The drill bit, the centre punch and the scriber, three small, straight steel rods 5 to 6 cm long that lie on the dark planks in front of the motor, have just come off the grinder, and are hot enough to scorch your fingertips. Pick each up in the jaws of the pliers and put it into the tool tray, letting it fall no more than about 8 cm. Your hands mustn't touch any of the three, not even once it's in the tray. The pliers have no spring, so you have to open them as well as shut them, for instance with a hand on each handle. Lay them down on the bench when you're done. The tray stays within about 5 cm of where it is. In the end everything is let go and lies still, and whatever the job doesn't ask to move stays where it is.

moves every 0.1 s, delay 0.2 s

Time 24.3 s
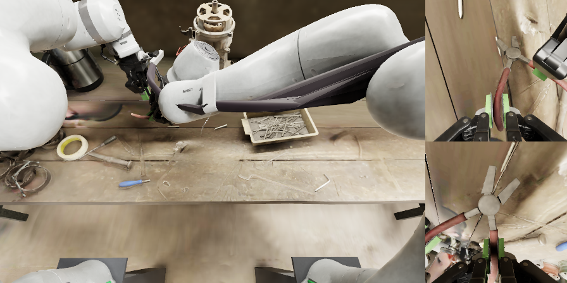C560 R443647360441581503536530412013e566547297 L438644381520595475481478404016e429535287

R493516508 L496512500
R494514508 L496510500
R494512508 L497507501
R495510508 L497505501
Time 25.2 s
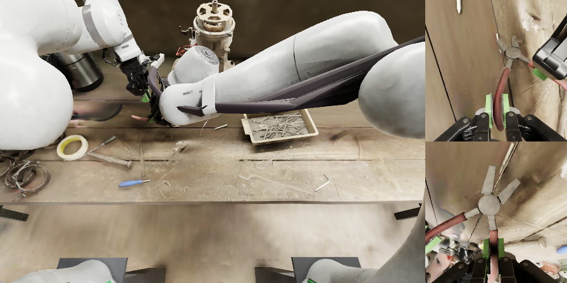C560 R442649360440580503536530412013e565549298 L437647382519595475482478404016e429536288

R498505505 L501501498499502498490
R501503504 L503499497e495499501
R502501504 L504497497e495498499
R503500503 L504496496
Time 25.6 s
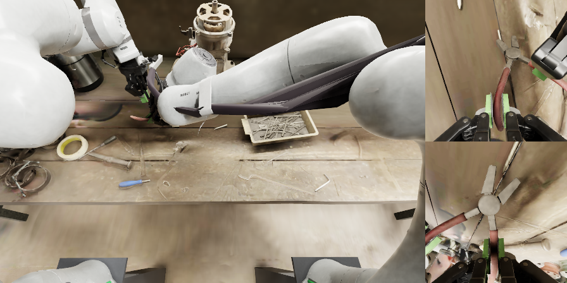C560 R440651361440580503535530411013e564551298 L436648383520595475481479404016e429537289

R501499501 L503495495
L502496494
L502496493
L502496493
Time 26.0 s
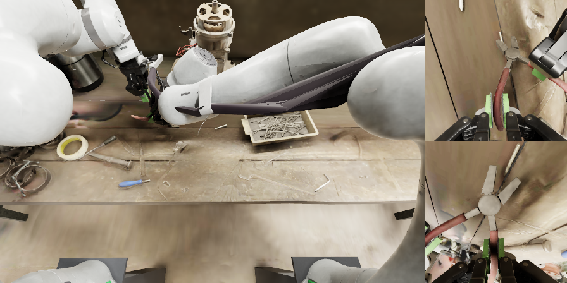C560 R441651362440580504535530411013e564551299 L436648383521595475480479404016e428537290

R500504500502501500490 L502499494500502500490
R500508502503503500490 L503503496501503500490
R500513501503503500490 L503508496502503500490
R499517500503503500490 L503513496502503500490
R499519497 L502517496
R499519496 L501519496
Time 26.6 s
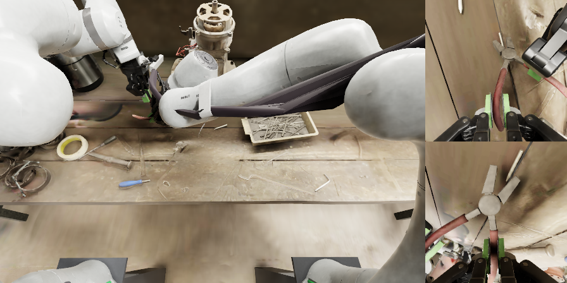C560 R441654363440580507533533411013e563552299 L437649383521595476478480405017e428538290

R497513498496505500490 L498514494505496501490
R497507501492508500490 L496508492509492501490
R495501505486513500490 L493502488515486501490
R495498508482517499490 L492497483519480501490
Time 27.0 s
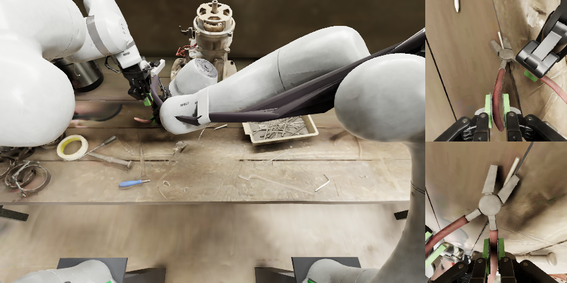C560 R441658363440580508530532410013e561554299 L437653382520595477477482404017e428536288

R495497507483516499490 L492496481518479500490
R494497503485513499490 L492495481515481500490
R493497499489509499490 L493495484510485500490
R495497500491508500490 L495496487507488500490
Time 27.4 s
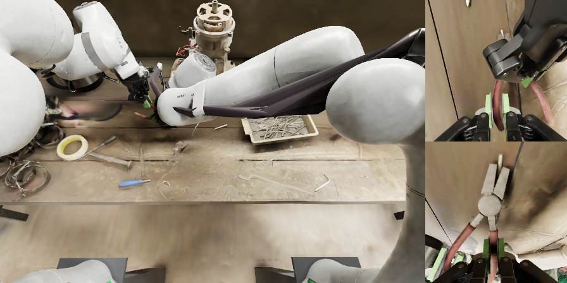C560 R441658367441581505517519403013e559555299 L436653380521598495489498401016e427529281

R498498503493507500490 L498497489504490499490
R501498505495507500490 L500497491503491499490
R501493506495506500490 L501491492502492498490
R501487507496506500490 L500485493502492498490
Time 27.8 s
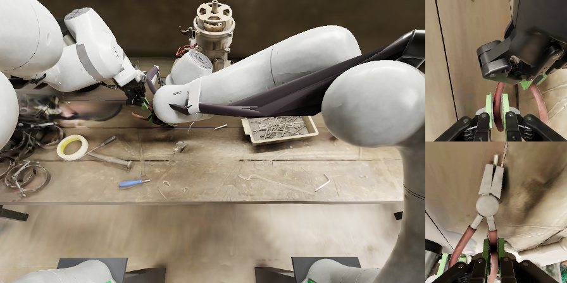C560 R439657365442581503515515402013e558555299 L434653378521598501493502400015e426526277

R501475506496505500490 L500474494502493498490
R502465505497505500490 L501464495501493498490
R507451503497505499490 L506451494500494498490
R512441501496505499490 L511441492500494498490
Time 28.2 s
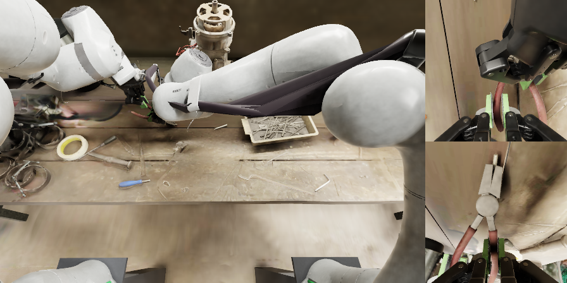C560 R439654367442581504515515402013e558553298 L434649379521598502495504400015e426524275

R526446499496505497490 L526448491500495496490
R540457497496505496490 L539459489499495495490
R547470495496506496490 L546472488499495495490
R552483494496506496490 L552486487498496495490
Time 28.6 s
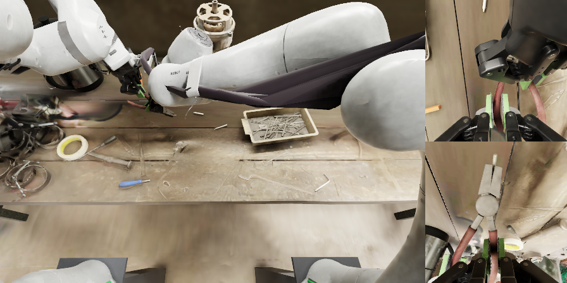C560 R444639368444583503516515402013e562544293 L438634380524597504495505400015e424521270

R555491495497506496490 L554494488498496494490
R554495496498505496490 L554498489498495494490
R556497497498505495490 L555500490498494493490
R559498499499505495490 L557501492499494492490e506501499
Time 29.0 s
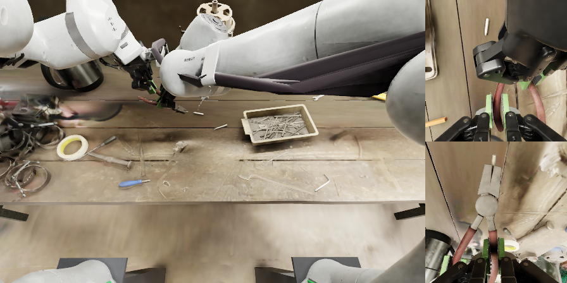C560 R455637366447585503515513402013e567537289 L450632379526597503494505400015e425520268

R559499500499505495490 L557502493499494492490e507502501
R560500501500505495490 L558503494498495492490
R559499501500505495490 L558503494498495491490
R558499501500505495490 L556503494498495491490
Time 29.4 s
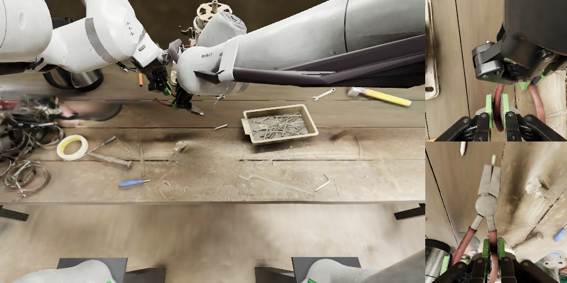C560 R469638365451587503516512402014e572532285 L464633378530595504494506400015e427521268

R558499501500505495490 L557503494498494491490
R559499501500505495490 L558503494498494492490
R558499501500506495490 L557503494498495492490
R559499501500506495490 L558504494498495492490
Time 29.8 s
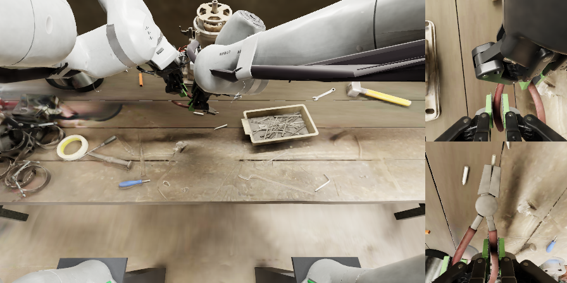C560 R483639365456590503516511402014e576527281 L478634377536593504494507400015e430522270

R560499501500506495490 L559504494498495492490
R560500501500505495490 L558504494498495492490
R560500501501505495490 L559504495498495493490
R561500501501505495490 L559505495498495493490
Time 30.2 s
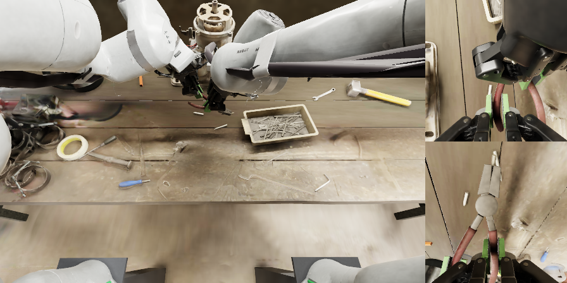C560 R497640364460592503516510402014e579523276 L492635377541591504494507400015e434525272

R560499501501506495490 L558505494498495493490
R561500500501506494490 L559505494498495492490
R561500500501506494490 L559505494498495492490
R560500500501505494490 L558505494497495493490
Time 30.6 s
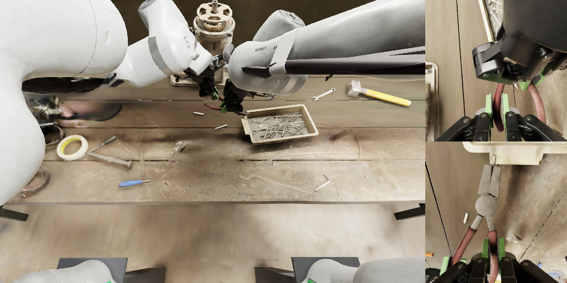C560 R512641364465594504516510402014e581521272 L506637377545589504493508400015e438528274

R559504500501505495490 L557510494497495493490
R556508500501505495490 L554514494497495493490e515517511
R551511501501505496490 L549516494497494494490e514517511
R541509501501505497490 L540515495497494495490
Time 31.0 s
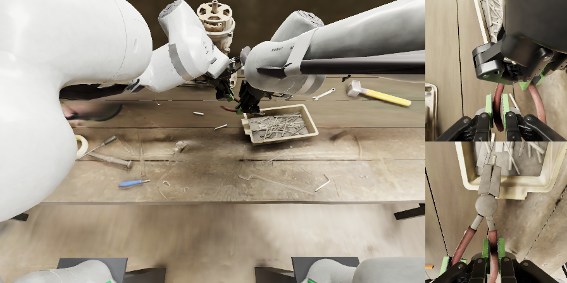C560 R526643363470595504517509402014e583519269 L520639376550587504493508401015e443532277

R531510503502505497490 L529516496497494495490
R522510504502506498490 L520516498498495496490
R517511504502505498490 L515517498498494496490
R514511505502505498490 L512517499498494496490
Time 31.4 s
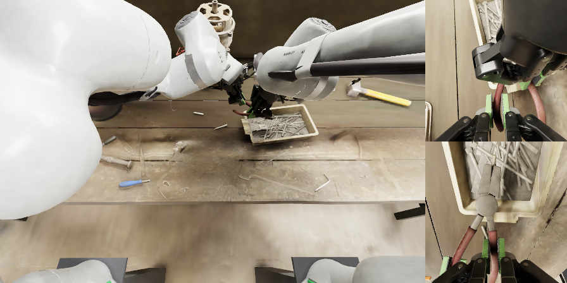C560 R535647362472596503516508402014e584518268 L529643375552586503493508401015e446536279

R512511506502505499490 L510517500498494496490
R510509508502505499490 L508514501498494497490
R506506506502505499490 L504511500498494497490
R502504505502504499490 L500509498498494497490
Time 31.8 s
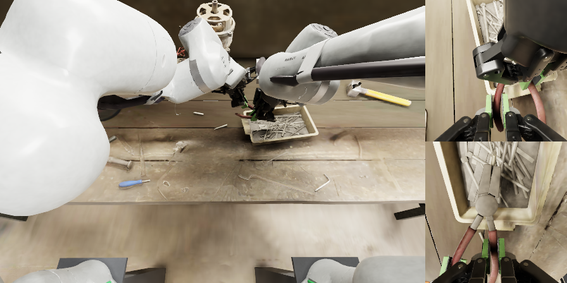C560 R536650362473596503516508402014e584519269 L531646374553585503493507400015e447538280

R500502503502504499490 L498507496499494497490
R499501502502504499490 L497506496499495498490
R500501502502504499490 L498506495499495498490
R500501502502505499490 L498506495499494498490
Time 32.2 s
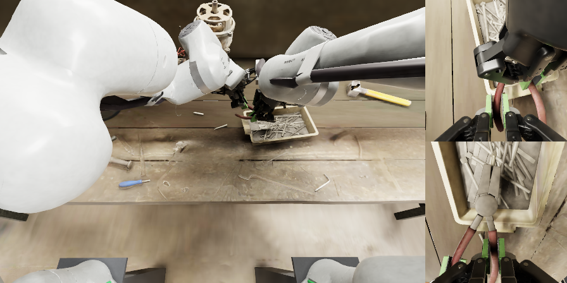C560 R536651362473596504516509402014e585519269 L530647374553585502493507400015e447538281

R501500502501505499490 L499506495499494498490
R501500502501505499490 L499505495498494498490
R501500503501505499490 L499505495499494498490
R501500503501505499490 L499505495499494498490
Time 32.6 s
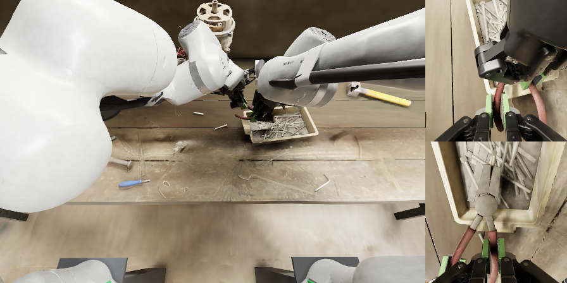C560 R536651362473596504516509402014e584519269 L530647374553585502493507400015e446539281

R501500503501505499490 L499505495499494498490
R501500503501505499490 L499505495499494498490
R501500503501505499490 L499505495499494498490
R501500503501505499490 L499505495499494498490
R501500503501505499490 L499505495499494498490
R501500503501505499490 L499505495499494498490
R501500503501505499490 L499505495499494498490
R502500500503501499490 L501505499497498498490
R502500498505496499490 L502506502495502498490
R504501495507491499490 L504507506492508499490
R506501493508488499490 L507508510491512499490
R508496493507490499490 L507505512493511500490
R508491491505492499490 L508502513496508500490
R502478492504494500490 L502490512497505501490
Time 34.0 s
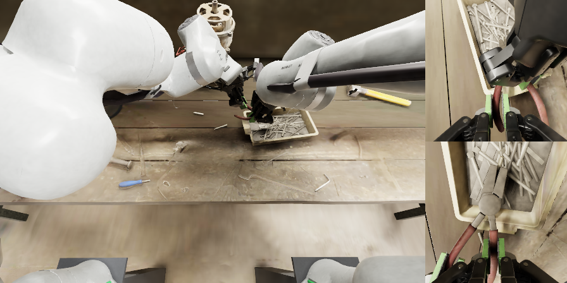C560 R535651362472596508526515405013e584519269 L530646375553584490484499401016e446541284

R496466493503495501490 L495478511498504501490
R481467496503496502490 L480479513498502504490
R468472499502497504490 L468484514498500506490
R461480501501498505490 L461492515499499507490
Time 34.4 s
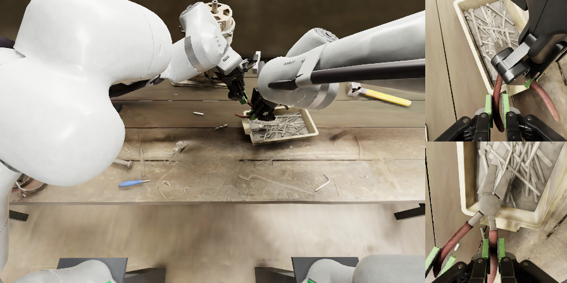C560 R534646363470595510531519407013e584518267 L529641378552584485476497403016e445544287

R456487503500498506490 L455499516499497508490
R453491506499499507490 L452504518499497509490
R453495508499500507490 L452507519500497509490
R451497511499501508490 L451507520500497509490
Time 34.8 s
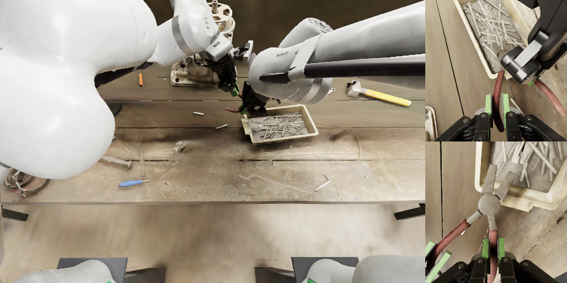C560 R523641364466593511533523408013e582518267 L518636381547586483474495404016e442542288

R450497512499501508490 L451507521501497509490
R452497512499502508490 L453506521501497509490
R451496512499502508490 L452506521501498509490
R451496512499502508490 L451505521501498509490
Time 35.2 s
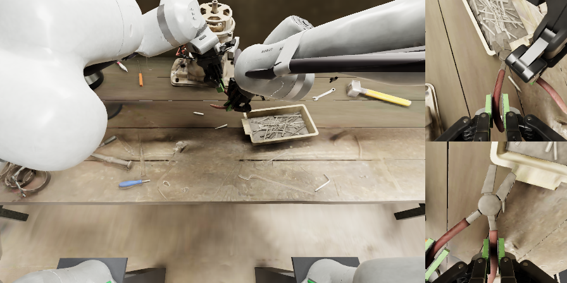C560 R509641368459591511533526409013e581521273 L505635385541589482474492404016e439542289

R453496511499501508490 L453505521501498509490
R452496512500501508490 L452505521501499509490e489506510
R451496512499501508490 L452505522501499509490e489508511
R454497512499502508490 L454506521501499508490
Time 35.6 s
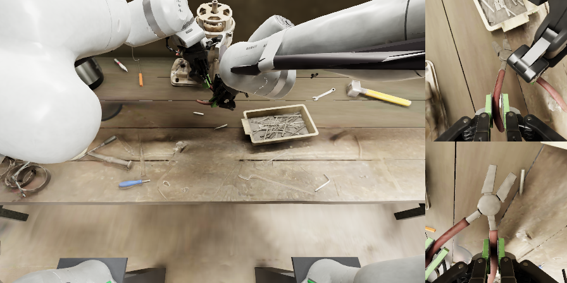C560 R496640372453588511532529410013e579526279 L492634389534592482475491404016e436542290

R453498512499502508490 L454508522500499508490
R453500513499502508490 L454510523500499508490
R456502513499502507490 L457511522500499508490
R458509513499502507490 L459518522501500507490
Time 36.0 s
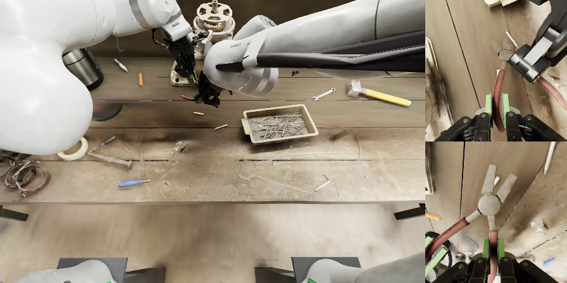C560 R482639375447584512531532410013e576531285 L479633393528594481475488404016e433542292

R463514512499502506490 L463524522501500507490
R468517511499502506490 L468527520501500506490
R473516509499502505490 L473526518501500506490
R482516506499501503490 L481526516501500505490
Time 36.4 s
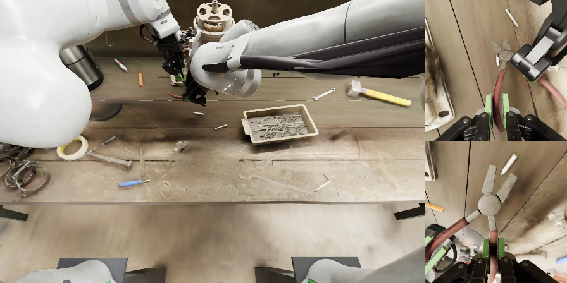C560 R471642378442581512529534410013e573537291 L468636396523596481475487404016e431544294

R490514504 L488524513501500504490
R495513502 L493522511502500503490
R497511501 L495521510502500502490
R498510501 L496519510502499502490
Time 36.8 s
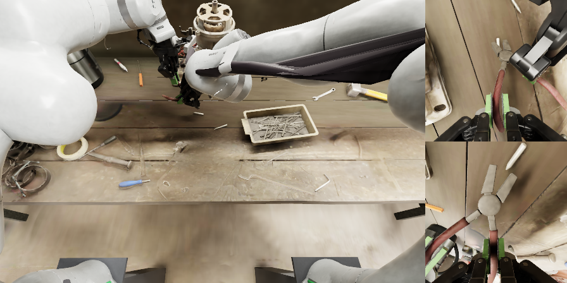C560 R467647380440579512527533410013e571542295 L464641398520596480475485404016e430547297

R498510501 L496519510502499502490
R499511501 L496519510502499502490
R499510501 L496519510503499502490
R499507501 L496516510503499502490
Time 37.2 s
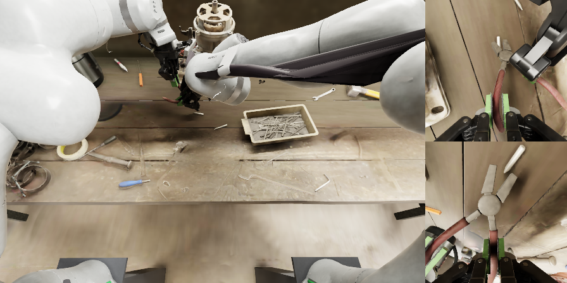C560 R466649380440579511527533410013e571544296 L464643398520596480475485404016e430549297

R499505500 L497514510503499502490
R500502500 L497512509
R500501499 L497510509
L497510509
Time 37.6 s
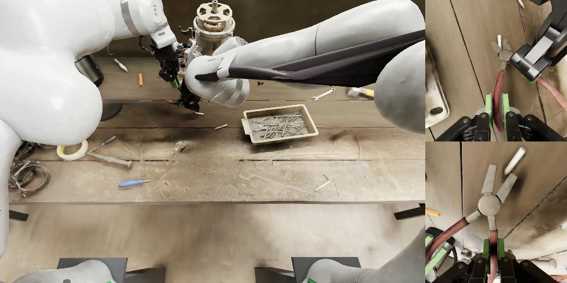C560 R466651380440579512527534410013e571545296 L464645398520596480475485404016e431549298

L497510509
L497510508
L497509508
R499499498 L496508507
R498497498 L496505506
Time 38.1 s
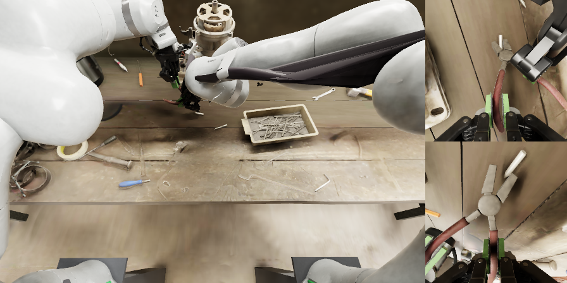C560 R467652380440579512527534410013e570545297 L464646399519596481475486404016e431550298

R498496498 L496504506
R498496498 L497502505
R499496498 L498501503
R499497498 L499501502
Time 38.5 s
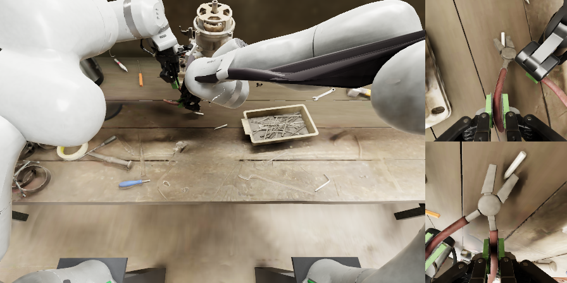C560 R466652381440579512527534410013e570545297 L463647400518597482476487404015e431550298

R500497497
R500498497
R500498497
R499502494500498500490 L500505499497501500490
R498506490500496500490 L498510498495502500490
R497512490501495500490 L498516497494502500490
R497517491501495500490 L497520498495502499490
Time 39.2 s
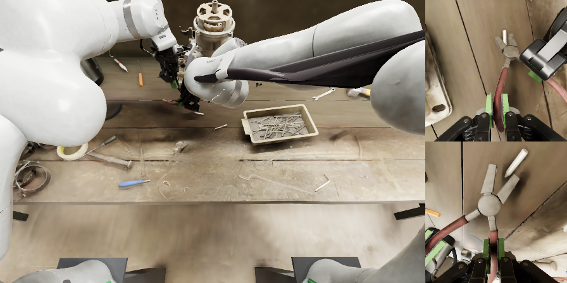C560 R466652380440579512527534410013e570546297 L463648400518597481476486404015e432551299

R498518494501496501490 L498520499496501499490
R498517496 L498519501
R497510501497503501490 L496511498502496498490
R496504505493508501490 L495503495507492498490
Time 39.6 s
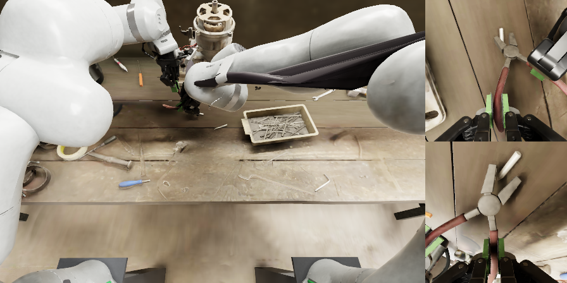C560 R466657378440580510531534411013e570547298 L462653399516596478475482405015e432554300

R495499509490512501490 L493498491511488497490
R494496510487514501490 L491494486514484498490
R493496506485514502490 L489494481513482498490
R492496504485513502490 L489494478513482498490
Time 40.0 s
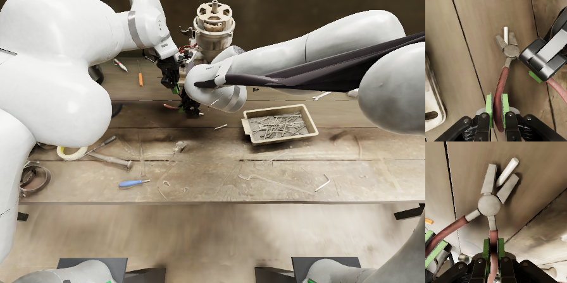C560 R466658382441580511522528407013e568549299 L462654399519597487481491402015e432548296

R492496501488510502490 L490495480510485499490
R493497501490509502490 L492497481507488498490
R495497502492508502490 L495498483503490498490
R497498503493508502490 L498499486501492498490
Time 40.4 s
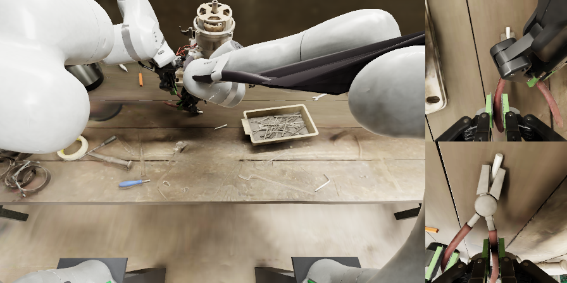C560 R464658382441581508516521404014e567549298 L460653397519598500490502401015e432540290

R499493504494507502490 L499495487500493498490
R500488504494506502490 L500490488499493498490
R500477504496505502490 L501479490498494498490
R501466503497503501490 L502468491496496498490
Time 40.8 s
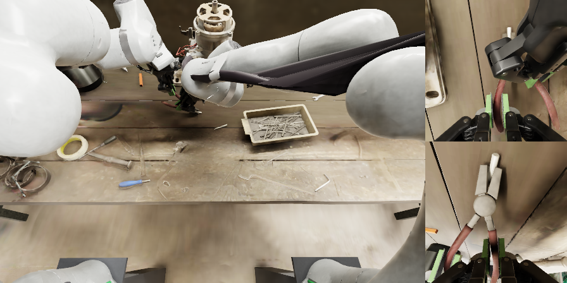C560 R464657382441581508515520403014e566549298 L459652396519598501491503400015e432537288

R505452500497503501490 L505454488496496498490
R509442499497503501490 L509443486496496498490
R522447494497503500490 L522448480496495497490
R535456488496502498490 L534458475496495496490
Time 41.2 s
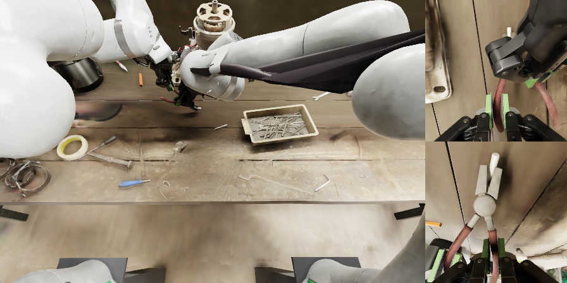C560 R464646383441580507517521404014e567544295 L459641398520598502492503400015e431535286

R541469484496503498490 L540471471496494496490
R546483482496502498490 L546485468495494496490
R549492480497501498490 L548494467495494495490
R548497479497501498490 L547499466495493495490
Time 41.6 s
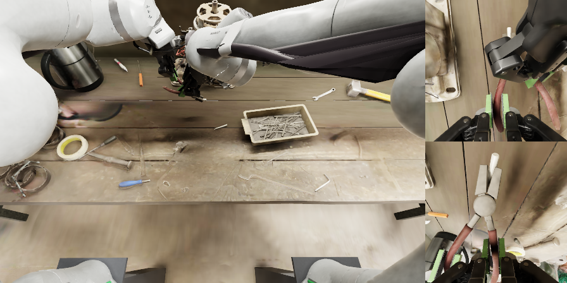C560 R473637381443582507518520404014e571536289 L467632396522597502493504400015e432532282

R549498479497500498490 L548501465496493494490
R551497479498500497490 L550500466496493493490e499488486
R550496480498500497490 L549499466497493493490e498488486
R550495480498500497490 L549498466497493493490
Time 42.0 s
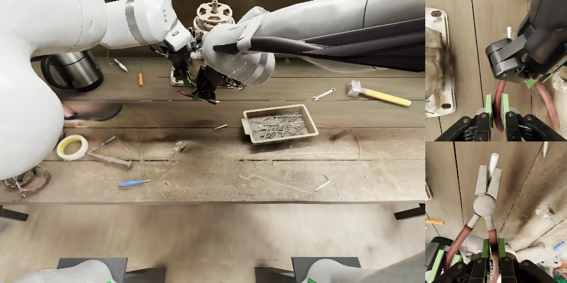C560 R486638376446584504521518404014e576530284 L480634391524597501496502400015e435531281

R548494479 L548497466497493493490
R546493480498500498490 L545496466497493493490
R547494479498500498490 L546497466497493493490
R548494479498500498490 L548497466497493493490
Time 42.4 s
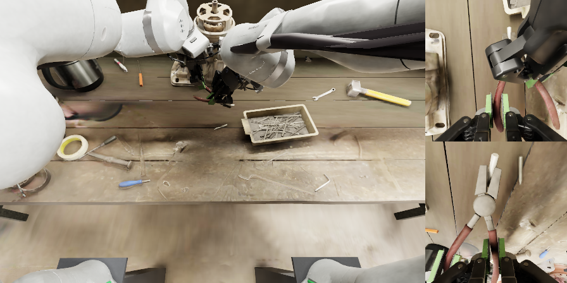C560 R500639372450586502525517405014e579526279 L493635386528596502499502400015e437531279

R547494480498501498490 L547497466497493493490
R548494480499501498490 L548497466497493493490
R549494480499501498490 L549498467497493493490
R548494481499501498490 L548498468496494493490
